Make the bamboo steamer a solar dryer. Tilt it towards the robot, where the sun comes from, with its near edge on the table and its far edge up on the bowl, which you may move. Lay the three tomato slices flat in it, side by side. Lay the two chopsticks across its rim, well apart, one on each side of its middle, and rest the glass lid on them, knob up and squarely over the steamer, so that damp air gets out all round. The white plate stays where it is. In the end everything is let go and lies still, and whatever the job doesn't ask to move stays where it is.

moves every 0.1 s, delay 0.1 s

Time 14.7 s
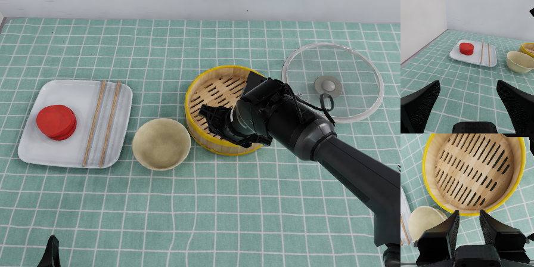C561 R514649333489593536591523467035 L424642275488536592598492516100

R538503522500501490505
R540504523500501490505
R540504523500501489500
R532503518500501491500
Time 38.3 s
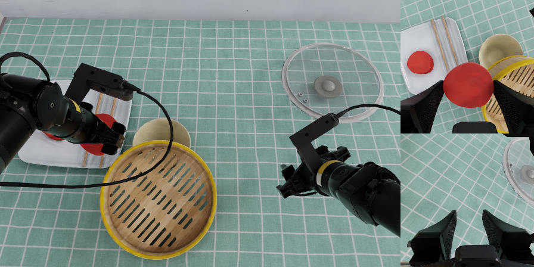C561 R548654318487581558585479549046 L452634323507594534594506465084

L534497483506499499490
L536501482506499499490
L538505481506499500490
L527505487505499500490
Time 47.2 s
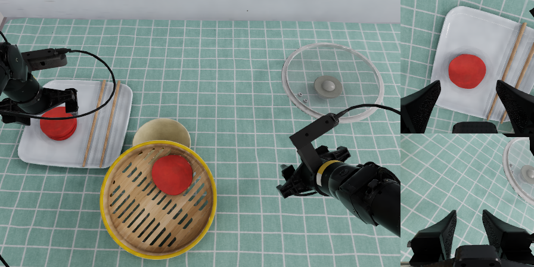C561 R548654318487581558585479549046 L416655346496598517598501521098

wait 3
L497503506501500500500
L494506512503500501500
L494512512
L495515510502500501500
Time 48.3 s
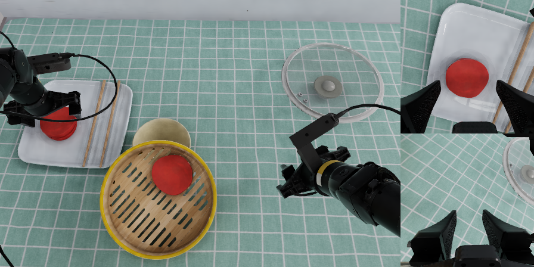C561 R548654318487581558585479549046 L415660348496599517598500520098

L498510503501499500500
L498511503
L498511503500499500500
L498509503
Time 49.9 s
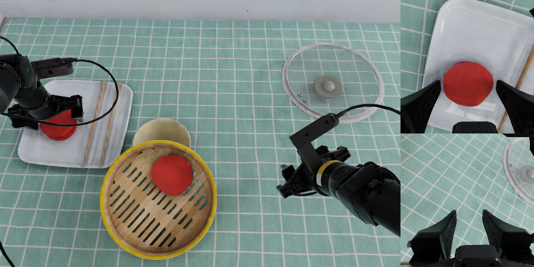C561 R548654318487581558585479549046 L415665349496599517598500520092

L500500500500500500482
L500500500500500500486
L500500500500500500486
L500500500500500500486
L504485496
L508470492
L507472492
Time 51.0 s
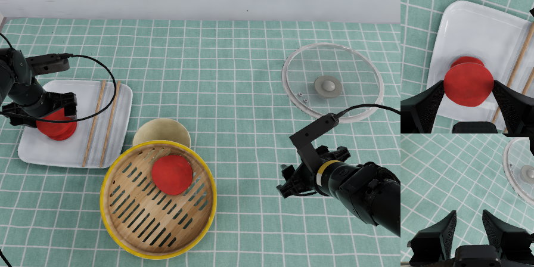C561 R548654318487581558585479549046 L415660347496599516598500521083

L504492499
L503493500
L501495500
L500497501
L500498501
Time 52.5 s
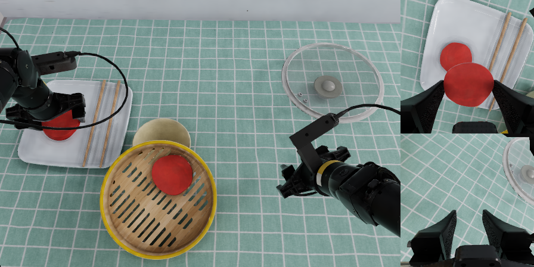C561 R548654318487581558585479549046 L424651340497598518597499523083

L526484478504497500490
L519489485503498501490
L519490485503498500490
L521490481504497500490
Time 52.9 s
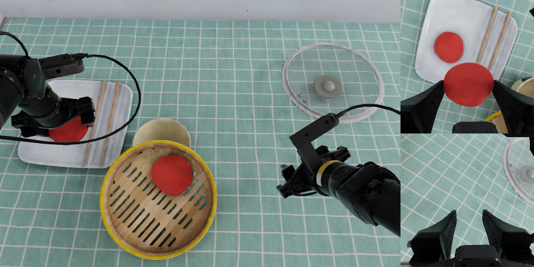C561 R548654318487581558585479549046 L431646334496598521597498525083

L527487477504497500490
L519491484504498500490
L520492484504498500490
L523493481504497500490
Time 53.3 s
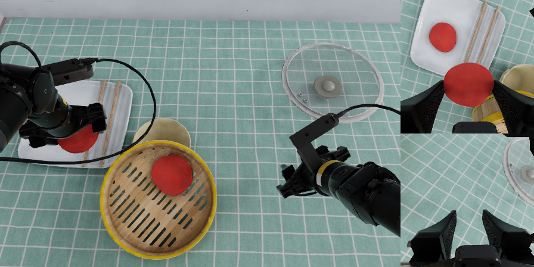C561 R548654318487581558585479549046 L439641327496597525596497528083

L528491476505497500490
L521495484504498500490
L521496484504497500490
L524497481505497500490
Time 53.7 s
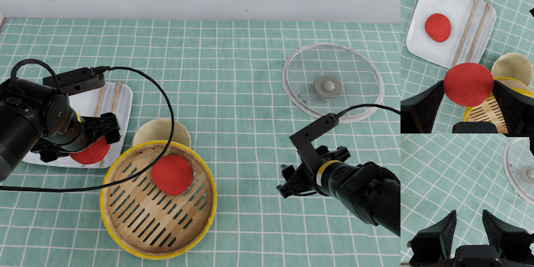C561 R548654318487581558585479549046 L447637319495596529595496530083

L520498484504497500490
L522500482504498499490
L525502480505497500490
L530503475505497500490
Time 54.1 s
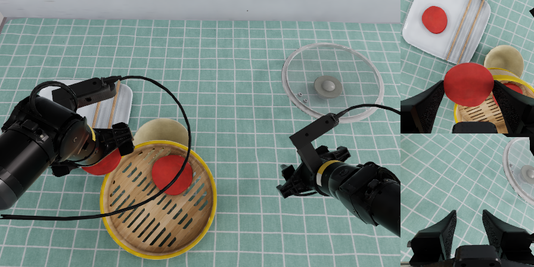C561 R548654318487581558585479549046 L454635313495595532594494533083

L522503484504498500490
L521506484504497500490
L524509481504497500490
L530511476504497500490
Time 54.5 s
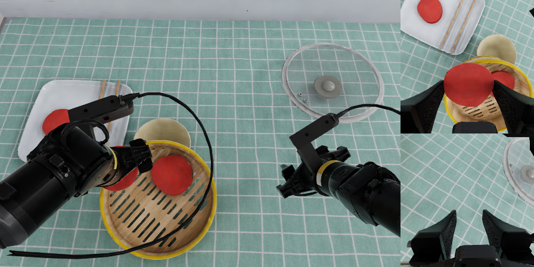C561 R548654318487581558585479549046 L462636305493593536593493536083

L521509484503498500490
L521511484503498500490
L523515481503498500490
L529519476503497500490
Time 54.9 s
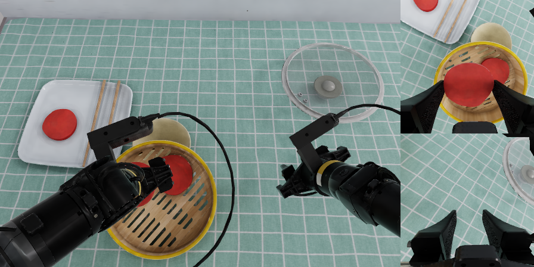C561 R548654318487581558585479549046 L469637299492592538592492537083

L520515484502498500490
L520519486501498501490
L521524484501498502490
L520525485
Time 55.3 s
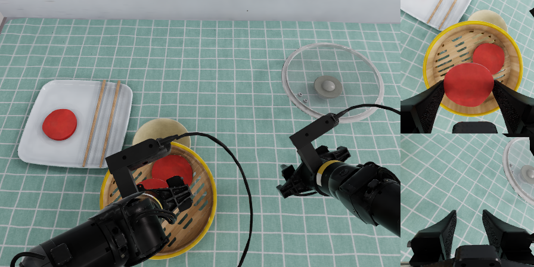C561 R548654318487581558585479549046 L478641292492591541591490540083

L515528489501499501490
L510529495
L507530498
L505527499
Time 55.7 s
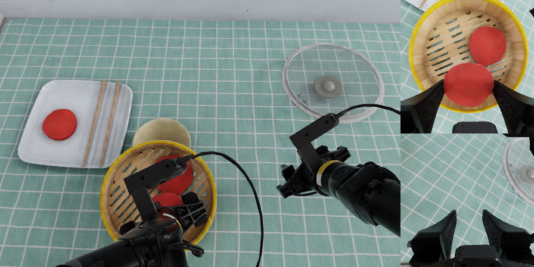C561 R548654318487581558585479549046 L483648288491590542590489542083

L502524500
L501521501
L500519501
L500517501
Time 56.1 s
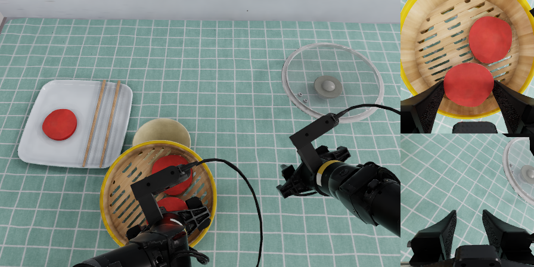C561 R548654318487581558585479549046 L484653288491590543590489542083

L499517500
L499517500
L499516500
L498513500
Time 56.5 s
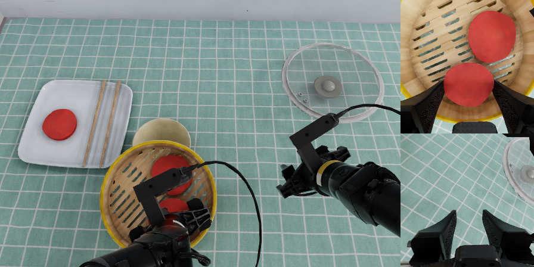C561 R548654318487581558585479549046 L485656288492590543590488542083

L498510499
L498509499
L497508499
L497508499
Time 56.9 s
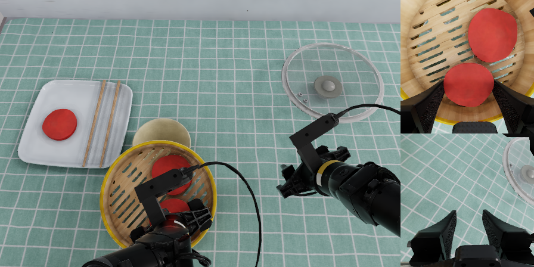C561 R548654318487581558585479549046 L485657288492590543590488542083

L498507499
L499504500
L500502500
hold
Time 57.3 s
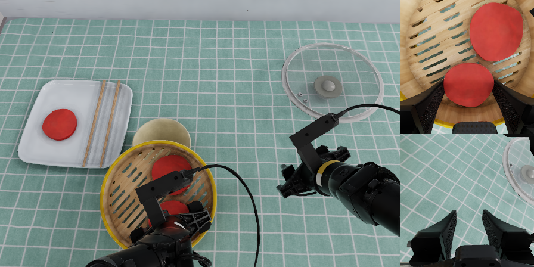C561 R548654318487581558585479549046 L485659288491590542591490541083

hold
hold
L499500500500499500514
L499500500500499500509
L500500500500499500506
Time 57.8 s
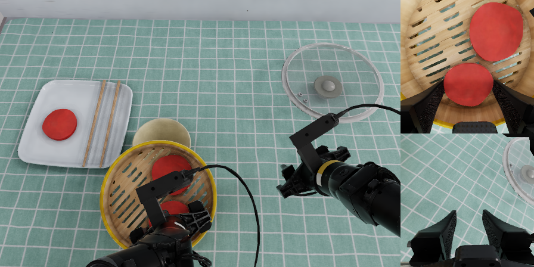C561 R548654318487581558585479549046 L485659288491590542591490541085

hold
hold
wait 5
L500480494
L500461489
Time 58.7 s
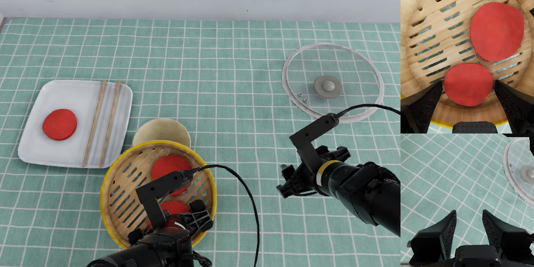C561 R548654318487581558585479549046 L485659288490590542590490542092

L495457491499502501500
L490464494498502501500
L481475504497505502500
L474481513496507502500
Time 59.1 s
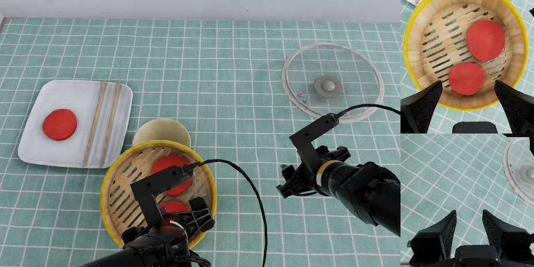C561 R548654318487581558585479549046 L484648287492590543591490539092

L468484521496509502500
L466486525496510502500
L467487526496511501500
L478489519497509500500
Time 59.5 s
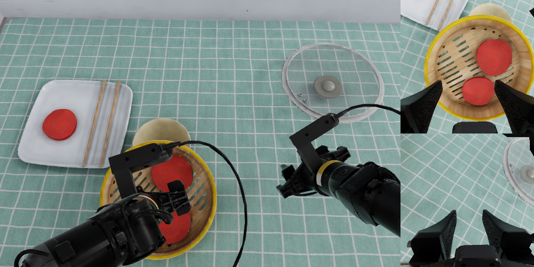C561 R548654318487581558585479549046 L473644293491592539595496532092

L480488520498510499504
L478488523499510499500
L472486528499511499500
L480488521499509499500
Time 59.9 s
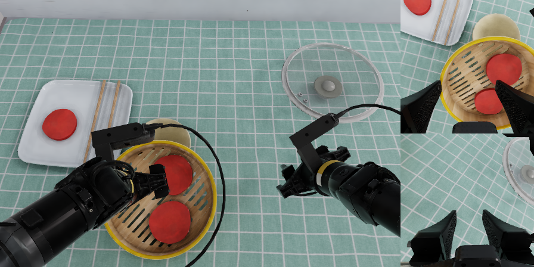C561 R548654318487581558585479549046 L465642301493593536597499523095

L480488522500510499500
L478489524500510499500
L472488528499511500500
L480491522499509500500
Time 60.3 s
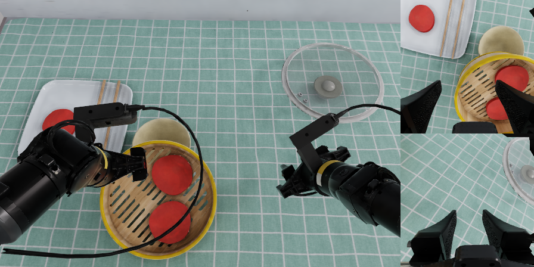C561 R548654318487581558585479549046 L456639308496594535599500513095

L479492522499509500500
L476493523499509500500
L478494519499508500500
L477498520498509500500
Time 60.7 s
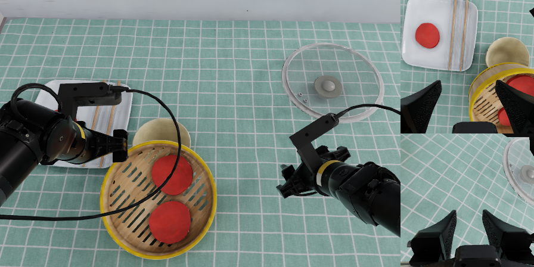C561 R548654318487581558585479549046 L449636317498594535600501503095

L474502522497510500500
L470504526496511500500
L478503518497509500500
L479507518497509500505
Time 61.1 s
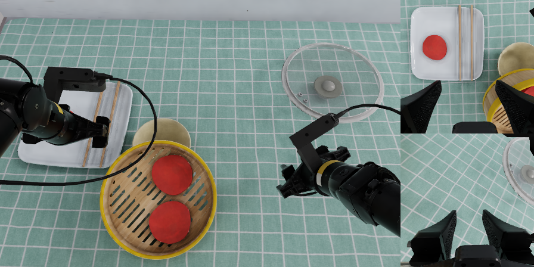C561 R548654318487581558585479549046 L440638325500595532600502493095

L477511520496509500505
L474515524495510500500
L480512517496507500500
L481514516496507500500
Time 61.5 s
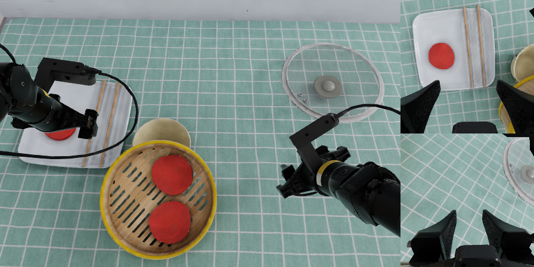C561 R548654318487581558585479549046 L432642332502596527598503483099

L480517517496507500500
L477520520496508500500
L482516515496507500500
L485513513497506499500
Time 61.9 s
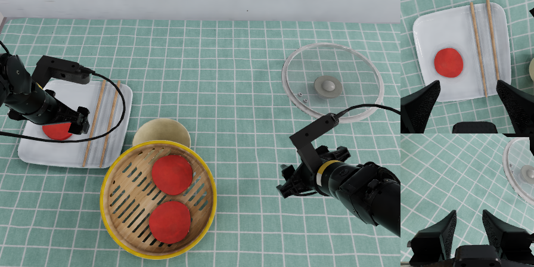C561 R548654318487581558585479549046 L425649338502597523597504475099

L488510511497505499500
L488509511498505499500
L490508509498504499500
L492506507498503499500
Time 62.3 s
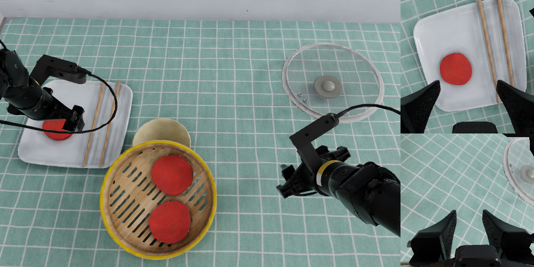C561 R548654318487581558585479549046 L420654343502598520595504470099

L494504505498503499500
L495502504499502498500
L495502504499502498500
L495502504499502498500
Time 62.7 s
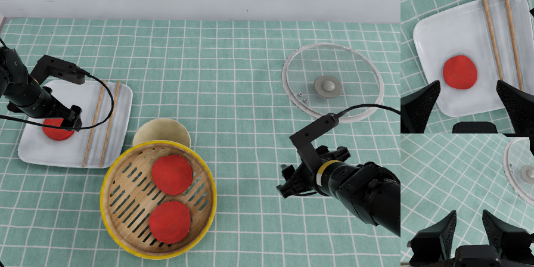C561 R548654318487581558585479549046 L418656345502598518594504467099

L495502504
L497500502
L499498501
L501497500
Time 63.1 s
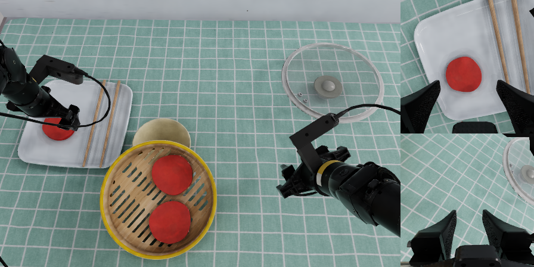C561 R548654318487581558585479549046 L416658346502598517594504465099

L501497500
L501497500
L501497500
L501497499
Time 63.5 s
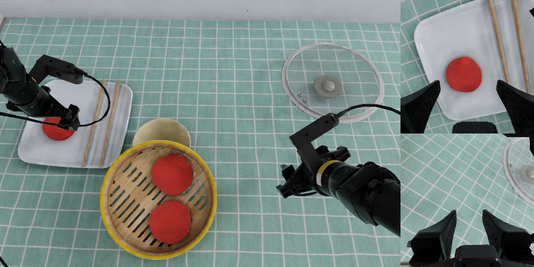C561 R548654318487581558585479549046 L416658346503598517594504465099

L501498499
hold
hold
hold
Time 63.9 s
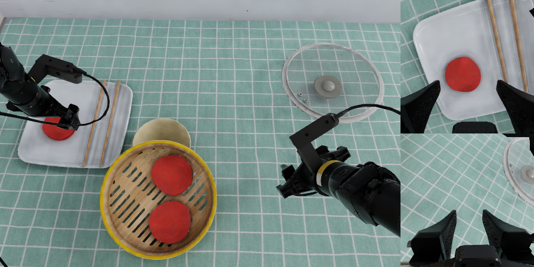C561 R548654318487581558585479549046 L417658346504598517594502465099

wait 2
L497506504500500501500
L494513506
L493517508
L493518506499501501500
L495516507499501501500
L496513506
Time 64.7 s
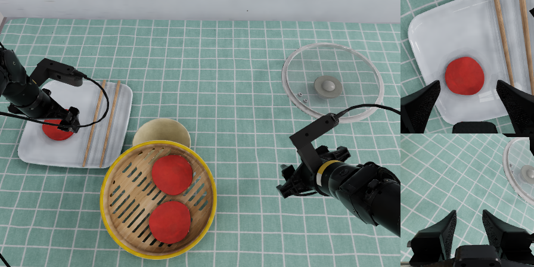C561 R548654318487581558585479549046 L415662347504599515594501465099

L497512505500500501500
L497512504
L497512505499500501500
L497513505
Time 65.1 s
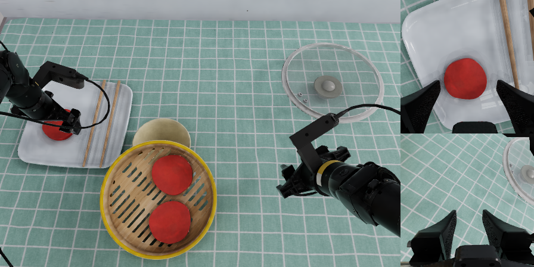C561 R548654318487581558585479549046 L415665347505599513594500465099

L498510504
L498507502
L498504503
L498504503
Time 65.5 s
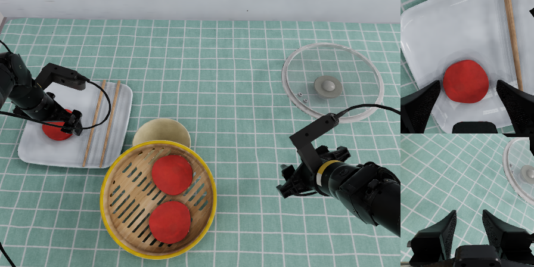C561 R548654318487581558585479549046 L415667348505599512594500465099

L498504502
L498503503
L498502502
L499501501
hold
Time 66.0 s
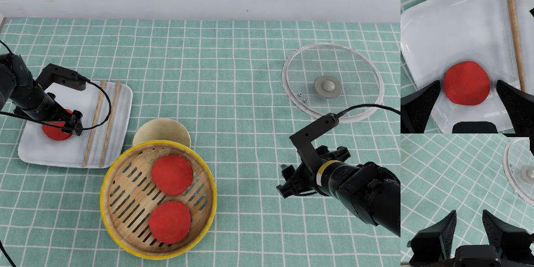C561 R548654318487581558585479549046 L415668348504599513594501465099

hold
hold
hold
L500500500500500499469
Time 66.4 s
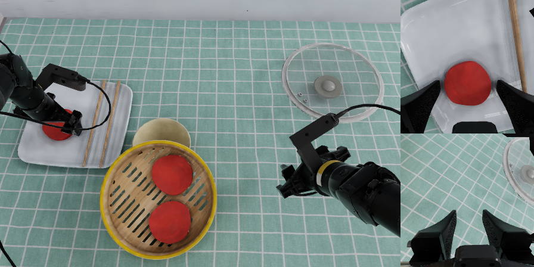C561 R548654318487581558585479549046 L415668348504599513594501465099

L500500500500500499469
L500500500500500500481
L500500500500500500488
L500500500500500499488
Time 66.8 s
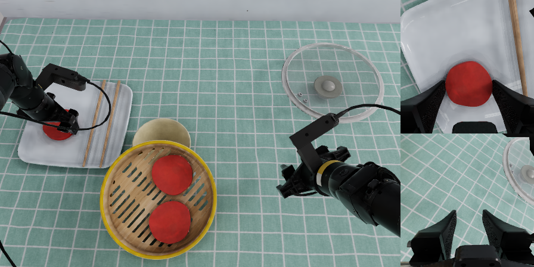C561 R548654318487581558585479549046 L415668348504599513594501465080

L500500500500500500488
L504485496
L508471491500499499490
L508472491
L506480493
L505491495
L505496496
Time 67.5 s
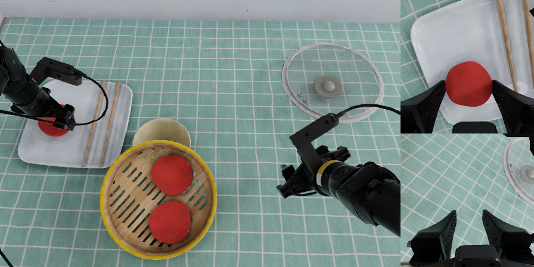C561 R548654318487581558585479549046 L415661347504599515594502465080

L505496496
L505496496
L504496497
L503497498
L502499498
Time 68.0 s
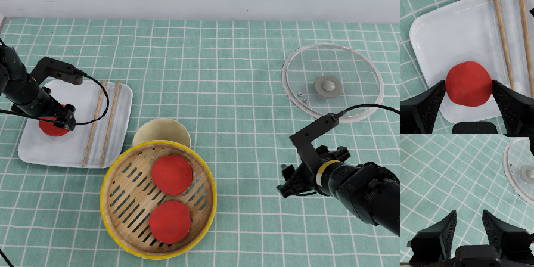C561 R548654318487581558585479549046 L416660347504599514594501465080

hold
hold
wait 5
L514488487502508502490
L528475474505515504490
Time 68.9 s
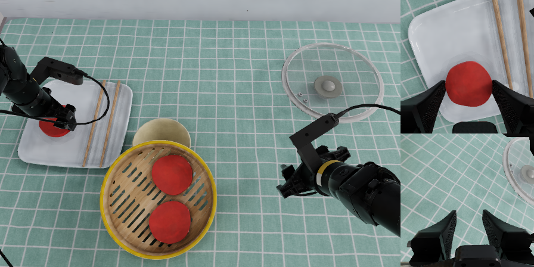C561 R548654318487581558585479549046 L416660346504599513594501465080

L540465465507521506490
L542461466510524507490
L535467471510521507490
L528473475508519507490
